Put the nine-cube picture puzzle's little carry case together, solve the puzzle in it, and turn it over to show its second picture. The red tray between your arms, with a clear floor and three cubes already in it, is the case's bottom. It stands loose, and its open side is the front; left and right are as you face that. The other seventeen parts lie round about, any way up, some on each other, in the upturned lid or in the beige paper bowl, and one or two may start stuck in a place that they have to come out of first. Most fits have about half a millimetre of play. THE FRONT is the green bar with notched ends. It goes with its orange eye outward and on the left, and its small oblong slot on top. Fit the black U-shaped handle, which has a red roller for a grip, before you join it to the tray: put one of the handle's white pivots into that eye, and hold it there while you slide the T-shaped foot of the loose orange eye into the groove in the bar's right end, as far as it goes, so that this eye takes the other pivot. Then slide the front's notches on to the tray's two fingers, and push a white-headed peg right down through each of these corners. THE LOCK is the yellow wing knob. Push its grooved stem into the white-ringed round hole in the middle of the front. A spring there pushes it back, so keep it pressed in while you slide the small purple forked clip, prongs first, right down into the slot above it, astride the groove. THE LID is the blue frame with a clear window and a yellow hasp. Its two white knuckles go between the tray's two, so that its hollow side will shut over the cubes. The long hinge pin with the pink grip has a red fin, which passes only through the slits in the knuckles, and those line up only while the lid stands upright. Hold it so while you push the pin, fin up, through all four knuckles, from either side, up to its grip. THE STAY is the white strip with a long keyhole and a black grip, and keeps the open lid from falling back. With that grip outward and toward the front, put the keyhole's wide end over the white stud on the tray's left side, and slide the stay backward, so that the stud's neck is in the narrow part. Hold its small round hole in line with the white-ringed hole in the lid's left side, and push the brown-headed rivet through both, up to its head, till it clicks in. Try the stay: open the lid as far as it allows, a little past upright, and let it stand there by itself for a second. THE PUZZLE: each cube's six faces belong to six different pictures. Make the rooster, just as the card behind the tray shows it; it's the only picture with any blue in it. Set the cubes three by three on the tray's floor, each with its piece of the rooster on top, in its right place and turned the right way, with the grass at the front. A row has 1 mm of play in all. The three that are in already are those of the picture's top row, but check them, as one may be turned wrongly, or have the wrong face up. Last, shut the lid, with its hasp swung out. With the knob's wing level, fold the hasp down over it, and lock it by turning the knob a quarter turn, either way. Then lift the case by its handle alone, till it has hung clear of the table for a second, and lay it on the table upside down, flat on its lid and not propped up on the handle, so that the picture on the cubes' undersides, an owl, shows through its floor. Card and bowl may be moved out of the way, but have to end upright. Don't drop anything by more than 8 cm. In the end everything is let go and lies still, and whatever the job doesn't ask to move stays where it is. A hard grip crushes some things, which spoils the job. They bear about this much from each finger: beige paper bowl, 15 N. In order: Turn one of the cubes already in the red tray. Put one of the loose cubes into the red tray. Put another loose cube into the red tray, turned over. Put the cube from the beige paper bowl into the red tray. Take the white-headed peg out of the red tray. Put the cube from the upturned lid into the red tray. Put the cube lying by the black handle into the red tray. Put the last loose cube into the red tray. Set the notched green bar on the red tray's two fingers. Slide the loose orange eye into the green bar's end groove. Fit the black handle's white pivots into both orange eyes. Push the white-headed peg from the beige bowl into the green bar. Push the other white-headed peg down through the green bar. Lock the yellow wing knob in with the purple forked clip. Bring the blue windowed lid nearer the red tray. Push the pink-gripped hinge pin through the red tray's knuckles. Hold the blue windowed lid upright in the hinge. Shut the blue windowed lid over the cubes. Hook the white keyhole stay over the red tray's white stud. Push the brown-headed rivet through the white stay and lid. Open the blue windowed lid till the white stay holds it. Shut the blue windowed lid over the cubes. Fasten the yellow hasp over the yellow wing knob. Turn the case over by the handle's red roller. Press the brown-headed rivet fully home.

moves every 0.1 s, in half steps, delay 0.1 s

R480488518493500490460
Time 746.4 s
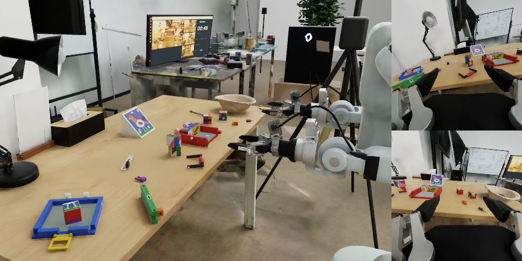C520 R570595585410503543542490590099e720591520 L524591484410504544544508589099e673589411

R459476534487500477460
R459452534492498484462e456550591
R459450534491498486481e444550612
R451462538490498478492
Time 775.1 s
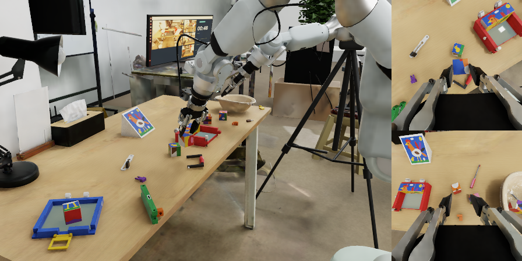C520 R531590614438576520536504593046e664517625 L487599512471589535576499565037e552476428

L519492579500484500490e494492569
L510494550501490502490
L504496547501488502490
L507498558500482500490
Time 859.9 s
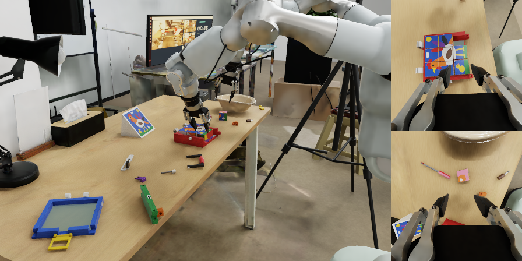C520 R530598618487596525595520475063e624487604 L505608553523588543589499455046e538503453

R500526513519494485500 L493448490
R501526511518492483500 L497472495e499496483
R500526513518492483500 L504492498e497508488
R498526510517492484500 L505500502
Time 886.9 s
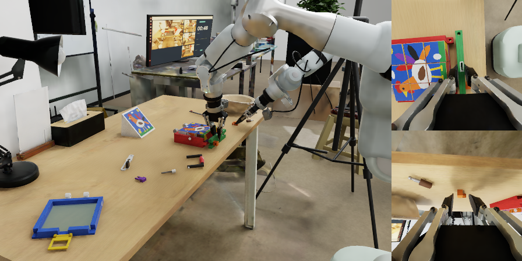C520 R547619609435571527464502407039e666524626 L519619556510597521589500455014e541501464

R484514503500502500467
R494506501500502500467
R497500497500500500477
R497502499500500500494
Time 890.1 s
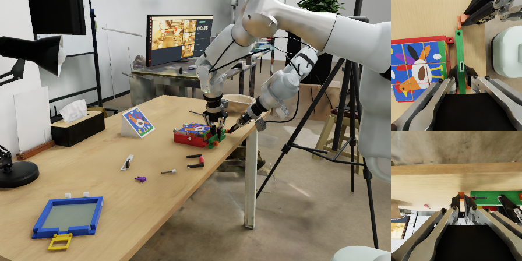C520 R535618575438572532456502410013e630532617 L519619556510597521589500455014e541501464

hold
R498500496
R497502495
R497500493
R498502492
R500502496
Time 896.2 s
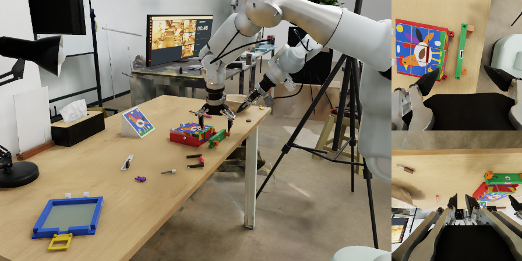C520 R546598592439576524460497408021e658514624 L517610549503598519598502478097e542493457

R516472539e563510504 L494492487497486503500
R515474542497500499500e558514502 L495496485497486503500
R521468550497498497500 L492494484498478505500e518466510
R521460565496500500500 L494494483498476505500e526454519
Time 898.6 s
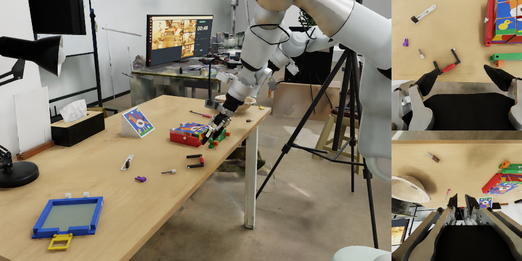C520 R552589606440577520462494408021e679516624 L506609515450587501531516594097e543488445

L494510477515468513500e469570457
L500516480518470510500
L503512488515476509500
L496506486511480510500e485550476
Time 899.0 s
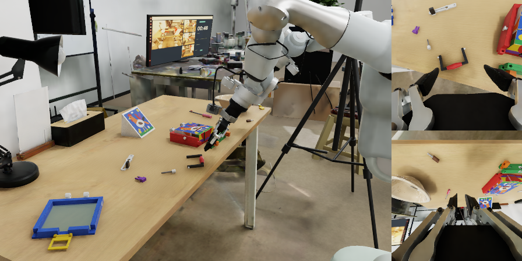C520 R552589606440577520462494408021e679516624 L506611509443582498508508599097e540498440

L496506491510486508500e484558470
L503514492511486504500
L498508492509486505500
L495506494510486507500
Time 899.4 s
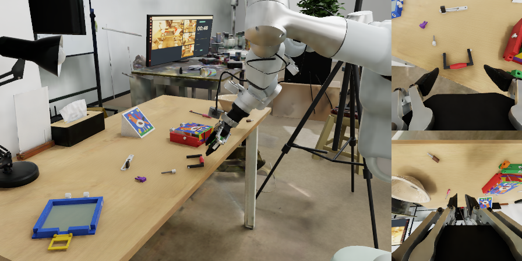C520 R552589606440577520462494408021e679516624 L505613506439579497497502600097e538505437

L496504495507490506500e494532487
L498504496e494526487
hold
L498498505
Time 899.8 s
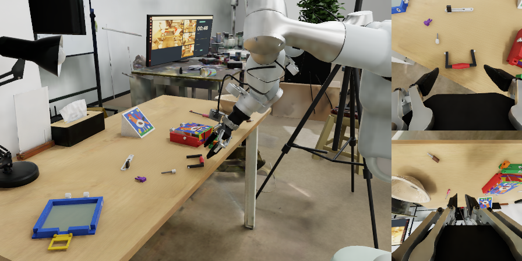C520 R552589606440577520462494408021e679516624 L505614505437578496493500600097e537508436

L498498505
L497498503
L497498503
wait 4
R494506492485506500509 L481522498
R490512483470514503509 L464546494
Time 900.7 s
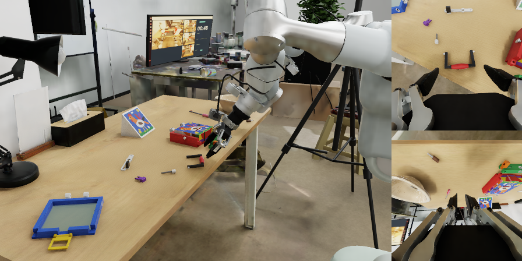C520 R552589604440578517461490409023e679516624 L504615506437578497493498600097e537510436

R486512489467518504506 L466548487
R487516486468516502500 L473534490e495536489
R486516489468516502500 L485516496500500500479e497528488
R485516487468516502500 L497508495500498500479
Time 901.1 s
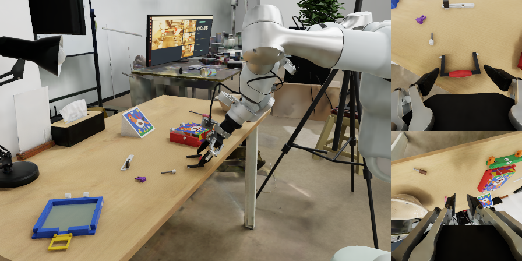C520 R550592600440580504451467419029e679517625 L498622504437578497493499600093e536514435

R486516484469516499500 L500486500500500500484
R486516484468516497500 L502470499500500500491
R484514485468518497500 L498460501501500502491
R485516487467518495500 L500460500500500500491
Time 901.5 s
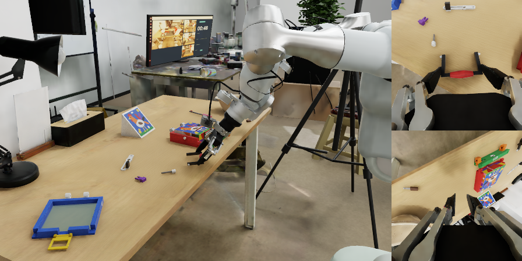C520 R547595596440580492441450437029e677518625 L498617504437578497493498600086e536513433

R485516483467516495500 L502476499
R484516485469516495500e484518503 L500490500
R484518485470516492500e481518502
R486518484467516491500
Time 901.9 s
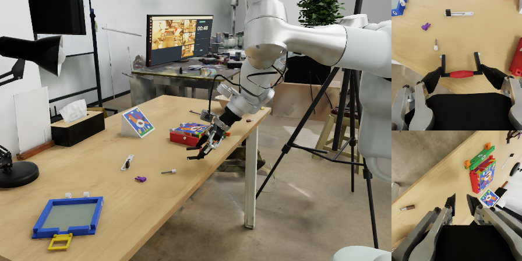C520 R545598592442579479433439458029e674520625 L498614505437578497493498600086e537511432

R486518484469516490500
R485518487469516490500
R485518483469516490500
R487518486470516487500
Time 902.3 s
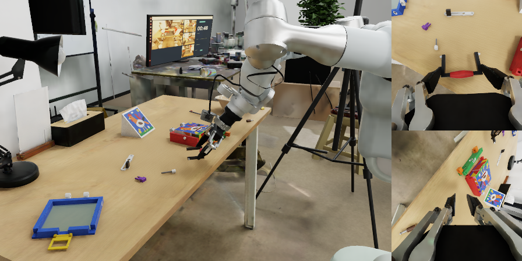C520 R542601587444576467425437481029e670522626 L498614504437578497493499600086e537511432

R485518483469514486500
R484518485469514486500
R486518484471514485500
R488518484470514483500
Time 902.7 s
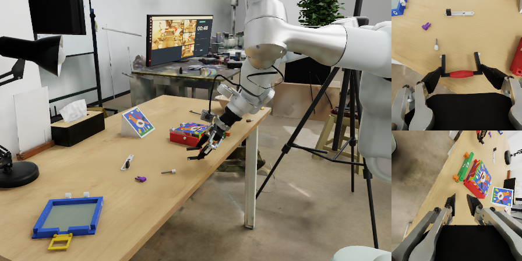C520 R540603583447573456419442501029e665523626 L498614504437578496493499600086e537511432

R488518484472514482500
R487520486472514482500
R485520483471514480500e468526497
R488520484473512479500e467530495
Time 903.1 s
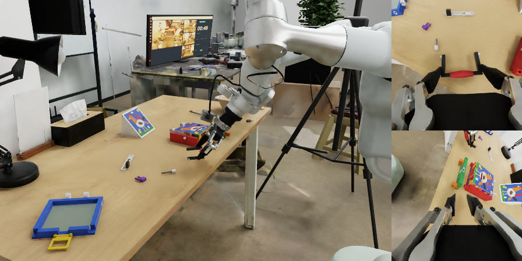C520 R538606578452568445413457524029e659526625 L498614504437578496493499600086e537511432

R487518482473512479500
R485518483472512478500
R491514491483506486500
R493514494488506488500
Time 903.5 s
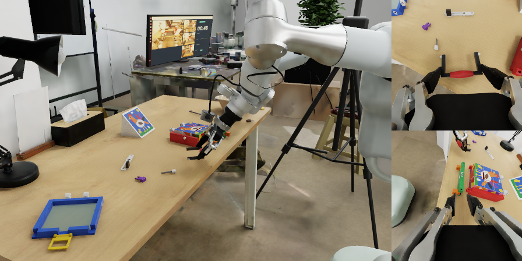C520 R535608574456563436410474536029e653531624 L498614504437578496493499600086e537511432

R493510490484506485500
R491512484483506486500
R493510494491504491500
R497512495491502491500
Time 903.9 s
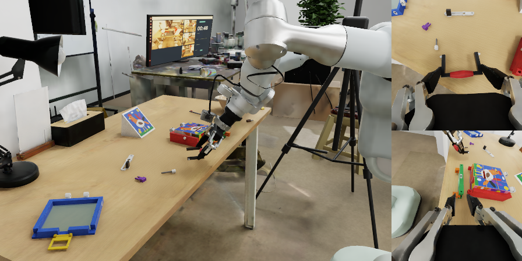C520 R534609573458560432410486542029e649533623 L498614504437578496493499600086e537511432

R495508489488504488500
R492514488487506486500
R493510490488504488500
R497508495493502494500
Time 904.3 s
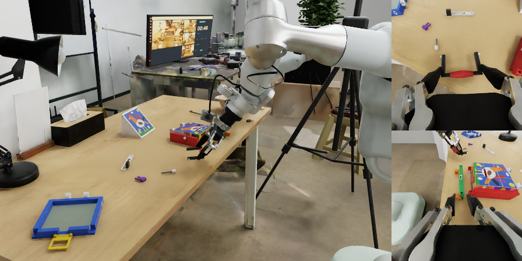C520 R533610570461557427411497545029e646535622 L498614504437578496493499600086e537511432

R498506501
hold
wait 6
R491506484
R479510474
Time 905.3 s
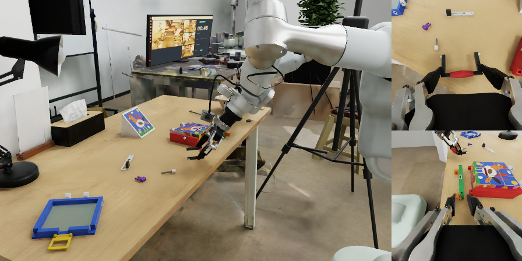C520 R532611570461556427411497546029e644536622 L498614504437578496493499600086e537511432

R486508480
R491508489
R491510491
R491512484
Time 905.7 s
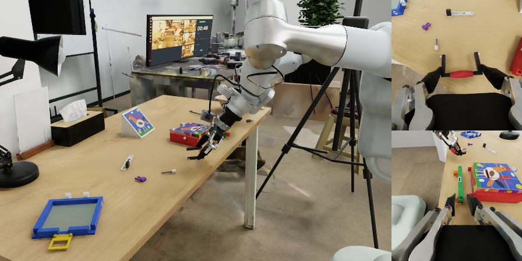C520 R530613566461556427411497546029e641537621 L498614504437578496493499600086e537511432

R492512484
R496510491
R499506498501500497477
R501502502501500497477
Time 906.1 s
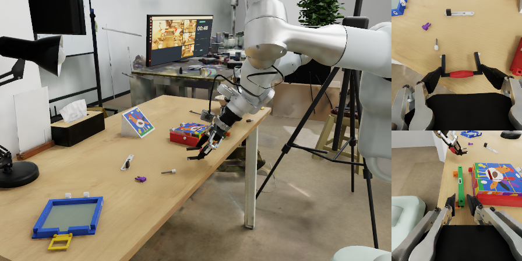C520 R529614564461556427411498546022e640538620 L498614504437578496493499600086e537511432

R500500500500500500485
R500500500500500500494
R501502502500500500494
R501502502500500500493
R495500498500504500490
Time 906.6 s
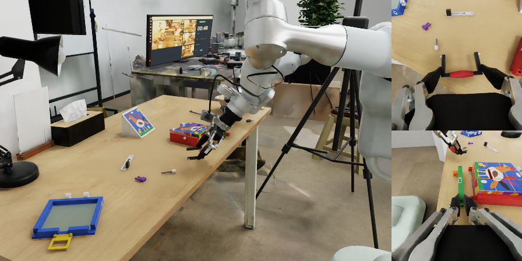C520 R528614564461556427411498546014e640538620 L498614504437578496493499600086e537511432

R491500495500508500490
R491500495500508500490
R491500495500508500490
R491500495500510500490
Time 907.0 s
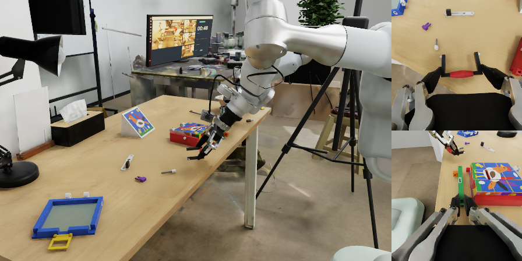C520 R526614563458556429413498550014e640538620 L498614504437578496493499600086e537511432

R491500495500510500490
R497500497
hold
hold
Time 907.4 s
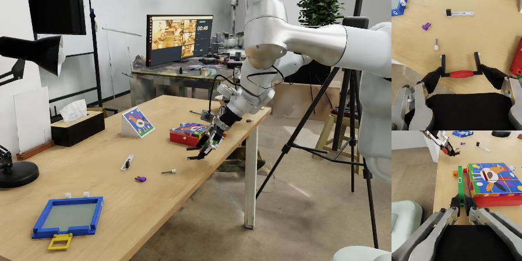C520 R525614562454557431416498554014e641538621 L498614504437578496493499600086e537511433

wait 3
R498500501 L518492525500514500490
R496500500500502500490 L535486548500526500490
R494502501 L541486551502526499490
R497502499500504500490 L541490551503526501490
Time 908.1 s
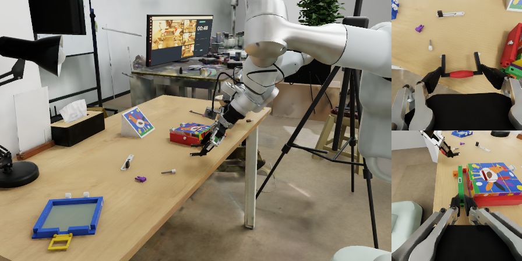C520 R524614563453556432417498555014e642538621 L503613511437578504505499600086e537510434

R497500499 L545490559501530502490
R502500499500504500490 L543494551500528500490
L540498550501528502490e498506510
R501500497500504500490 L543502555502530504490
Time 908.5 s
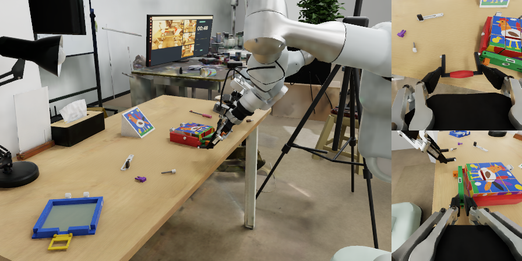C520 R524614563451556433418498558014e643538621 L509610522438576517525498597086e537509436

R499500498 L546508552502526499490
R499500498500502500490 L544512548501526502490
R499500498500504500490 L541516551502526504490
L545520545499524503490
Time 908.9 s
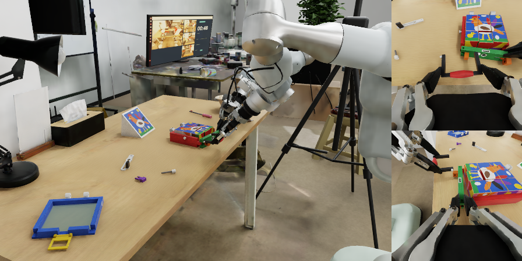C520 R524614562450557434420498559014e643538621 L516611532440575529541497591086e536510439

L524512524499514503490e497518508
L521512521501512502490e497522503
L522514523501512502490
L524512524500514500490
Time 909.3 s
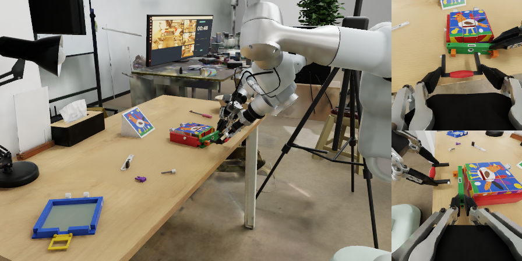C520 R524614562450557435420498560014e644538621 L522614539442573537552498586086e536513442

L519512518500510500490
L514510516501508502490
L513510514500508500490
L512508512500506500490
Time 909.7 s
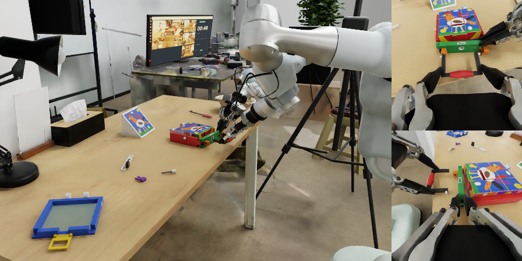C520 R524614562449557435420498560014e644538621 L525615542444572540557498582086e536514444

L510508513501506502490
L512508512501506502490
L508508507
L505504506
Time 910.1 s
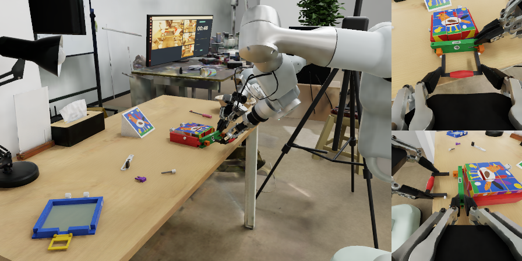C520 R524614562449557435420498560014e644538621 L526616544444571542560499580086e536514446

L503504503
L503502503
L503502501
L503502501
hold
R499500498 L493508503499500498490
R497500499 L485512507
R497500499 L486508504
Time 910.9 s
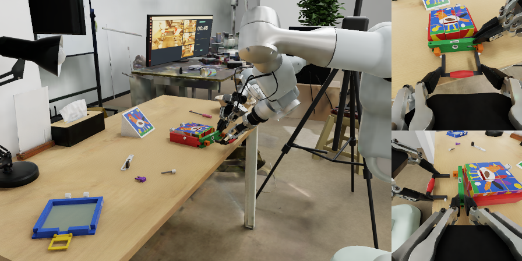C520 R524614562449557435420498560014e644538621 L525618545445572542560498580086e536515446

R499500498 L490506502499500498490
R499500498 L489506505
R499500498 L488504503
L489502505
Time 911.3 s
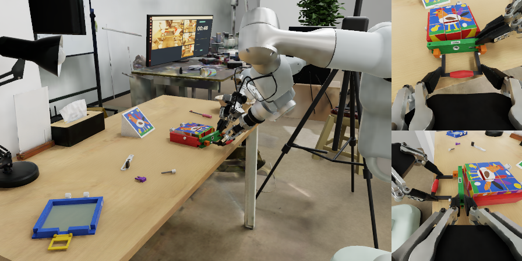C520 R524614562449557435420498560014e644538621 L523619546446573542560498580086e536515446

L492500506
L488498508
L489498509
L494498505
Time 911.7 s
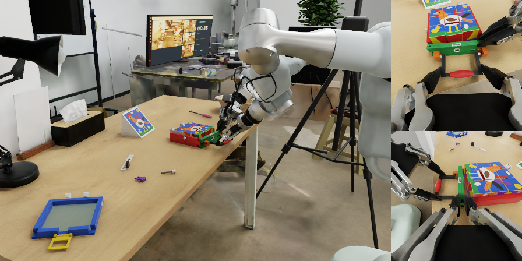C520 R524614562449557435420498560014e644538621 L521619547446573542560498580086e536516446

hold
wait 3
L500500500
L499500498499500498490
L498500496
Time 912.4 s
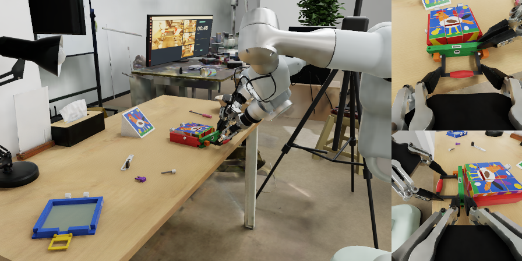C520 R524614562449557435420498560014e644538621 L521619547446573542560498580086e536516446

L495498498
L495498498
L494498496
L494498496
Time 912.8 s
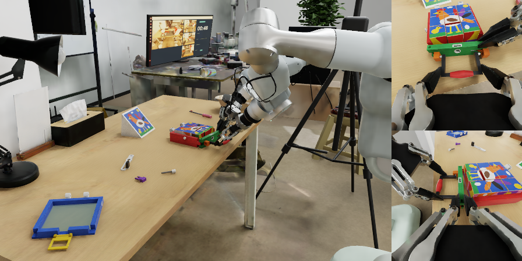C520 R524614562449557435420498560014e644538621 L521619546446573542560498580087e536516446

L496498495
L495498494
L495500494
L494500496
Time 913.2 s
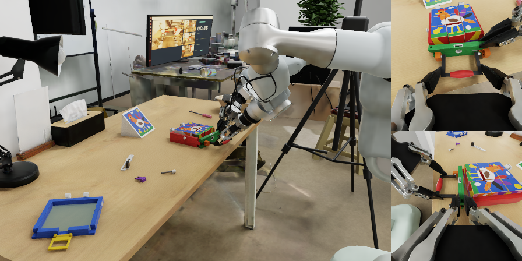C520 R524614562449556435420498560014e644538621 L520619546446573542560498580087e536515445

hold
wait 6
R500500500500500500514
R500500500500500500508
R500500500499500498506
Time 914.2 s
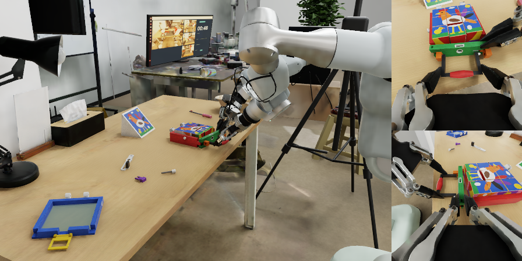C520 R524614562449556435420498560021e644538621 L519619546446573542560498580087e536515445

hold
hold
hold
R508488512
R517478523
